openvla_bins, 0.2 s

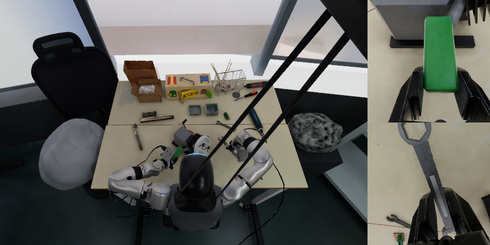R 266 150 1067, -9 45 89, -79 52 -34, 14. L -49 186 1043, 51 -18 84, 77 54 -35, 30. Camera 1061, -1 -53 -85

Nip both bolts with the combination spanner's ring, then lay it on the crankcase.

114 118 106 147 109 140 0 128 128 128 128 128 128 0
